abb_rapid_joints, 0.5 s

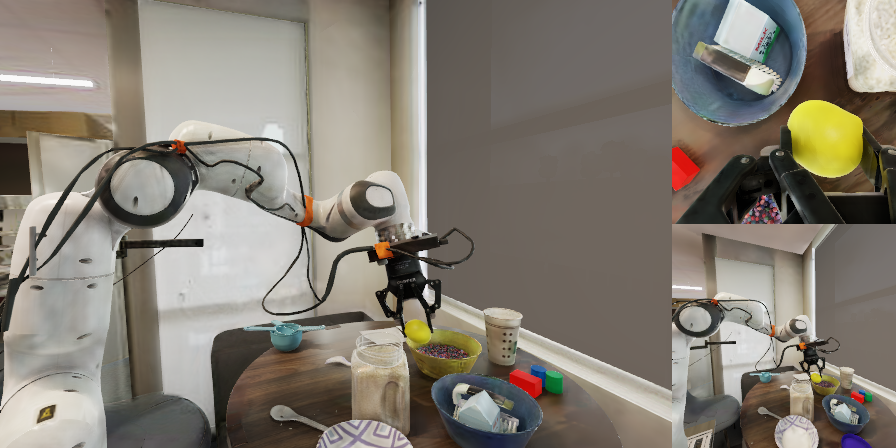R joints 13 8 -9 -99 -22 104 -38, 597 -47 146, -1 -37 -93, -75 62 -24, 49. Camera 160 -561 407, 44 89 -6, 90 -45 -2
MoveAbsJ [12.7,7.8,-8.8,-99.0,-21.5,103.7,-37.6], vmax, fine, tool0;
g_MoveTo 48.9;

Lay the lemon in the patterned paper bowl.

MoveAbsJ [8.1,5.7,-10.9,-92.7,-16.6,97.4,-47.8], vmax, fine, tool0;
g_MoveTo 9.6;
